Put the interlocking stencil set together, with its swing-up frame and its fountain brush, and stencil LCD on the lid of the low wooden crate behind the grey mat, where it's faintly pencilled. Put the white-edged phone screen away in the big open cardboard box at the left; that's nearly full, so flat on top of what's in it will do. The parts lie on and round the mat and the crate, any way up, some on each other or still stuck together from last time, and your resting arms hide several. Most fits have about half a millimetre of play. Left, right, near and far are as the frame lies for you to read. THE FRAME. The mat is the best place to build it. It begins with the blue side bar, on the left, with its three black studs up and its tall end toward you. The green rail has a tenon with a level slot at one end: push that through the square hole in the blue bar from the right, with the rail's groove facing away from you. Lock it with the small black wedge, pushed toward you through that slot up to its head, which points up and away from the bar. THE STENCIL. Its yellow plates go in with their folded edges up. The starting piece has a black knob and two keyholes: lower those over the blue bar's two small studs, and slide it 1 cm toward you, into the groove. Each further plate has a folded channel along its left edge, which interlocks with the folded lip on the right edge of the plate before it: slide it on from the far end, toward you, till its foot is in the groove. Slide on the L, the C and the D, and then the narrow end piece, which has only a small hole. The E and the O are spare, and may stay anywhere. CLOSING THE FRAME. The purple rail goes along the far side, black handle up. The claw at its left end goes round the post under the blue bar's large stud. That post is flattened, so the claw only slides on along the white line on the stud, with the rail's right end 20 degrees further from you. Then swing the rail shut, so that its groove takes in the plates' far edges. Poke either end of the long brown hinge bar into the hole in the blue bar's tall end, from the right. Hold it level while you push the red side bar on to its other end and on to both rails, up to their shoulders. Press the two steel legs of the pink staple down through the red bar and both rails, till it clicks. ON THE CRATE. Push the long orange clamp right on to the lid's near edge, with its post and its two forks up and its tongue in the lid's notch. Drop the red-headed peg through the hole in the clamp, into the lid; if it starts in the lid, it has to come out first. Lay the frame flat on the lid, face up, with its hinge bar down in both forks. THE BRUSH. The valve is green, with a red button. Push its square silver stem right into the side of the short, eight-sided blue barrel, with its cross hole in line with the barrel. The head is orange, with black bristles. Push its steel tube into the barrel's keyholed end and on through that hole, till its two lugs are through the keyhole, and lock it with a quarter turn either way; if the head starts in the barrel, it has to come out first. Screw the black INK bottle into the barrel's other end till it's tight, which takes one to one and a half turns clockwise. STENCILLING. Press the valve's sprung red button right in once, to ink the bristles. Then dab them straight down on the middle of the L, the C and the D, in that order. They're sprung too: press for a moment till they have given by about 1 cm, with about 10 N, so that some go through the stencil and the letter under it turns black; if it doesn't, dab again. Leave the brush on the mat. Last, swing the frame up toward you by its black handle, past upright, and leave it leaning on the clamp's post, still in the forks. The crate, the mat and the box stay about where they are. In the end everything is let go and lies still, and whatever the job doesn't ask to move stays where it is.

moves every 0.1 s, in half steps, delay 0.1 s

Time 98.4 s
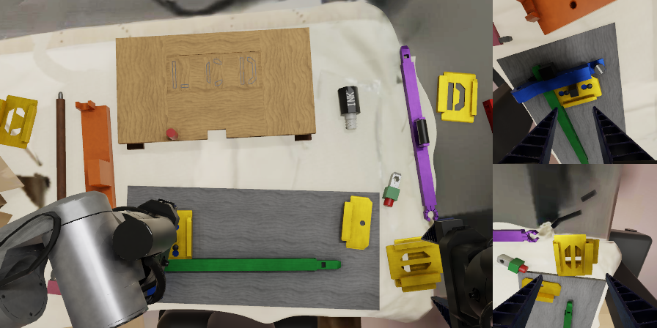C584 R570670227504600501513501401088e617583183 L471676236508600500524498597049e406614206

L461508480498488490500
L473506481496490490500
L473506483497486484500
L463510480497486488500
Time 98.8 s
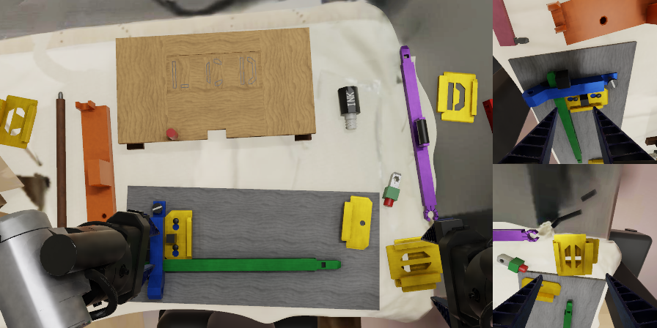C584 R570670226503600501513501401088e617583183 L464678232518598500511497599049e395610196

L481504487498492494500
L484502489498494494500
L484502489498494492500
L481504489498494494500
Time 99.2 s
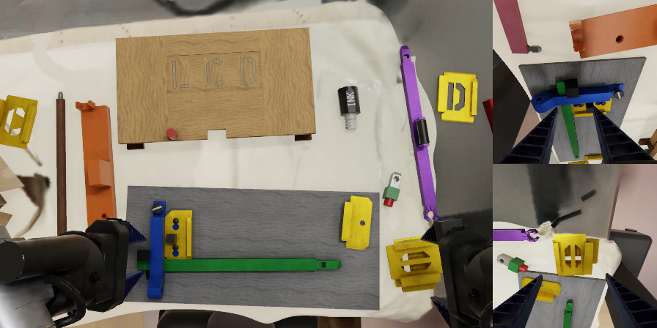C584 R570670226503600501513501401088e617583183 L459679229525597501505498600049e389607188

L486504491498494494500
L486504491498494494500
L484504491498494496500
L484504491496494496500
